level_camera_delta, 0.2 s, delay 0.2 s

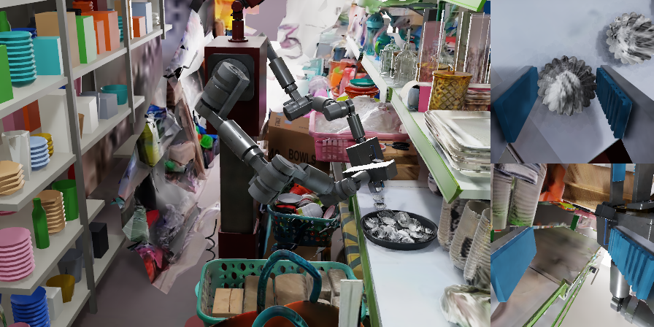R 447 640 1737, 52 10 85, -82 33 46, 58. L 464 764 1859, 33 90 -30, -67 0 -74, 45. Base. Camera 792, 0 34 94, 100 0 0

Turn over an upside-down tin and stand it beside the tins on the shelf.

R500500500500500500499 L499506500500500500515
